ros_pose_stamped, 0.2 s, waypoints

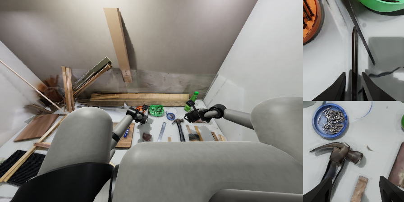R 432 -220 125, 46 21 -86, 43 -90 0, 56. L 467 130 33, 39 -21 -90, -47 -88 0, 18. Base. Camera 63 61 677, 70 0 -72, 0 -100 0
right_pose: {position: {x: 0.4317, y: -0.2203, z: 0.1247}, orientation: {x: -0.942, y: -0.211, z: -0.256, w: 0.057}}
right_gripper: {position: 0.0557}
left_pose: {position: {x: 0.4674, y: 0.1305, z: 0.0329}, orientation: {x: 0.946, y: -0.235, z: 0.218, w: 0.054}}
left_gripper: {position: 0.0182}
base: {forward: 0.0000, left: 0.0000, turn_left: 0.000}

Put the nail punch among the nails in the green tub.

right_gripper: {position: 0.0566}
left_pose: {position: {x: 0.4701, y: 0.1289, z: 0.0288}, orientation: {x: 0.946, y: -0.235, z: 0.218, w: 0.054}}
left_gripper: {position: 0.0181}
base: {forward: 0.0000, left: 0.0000, turn_left: -0.001}
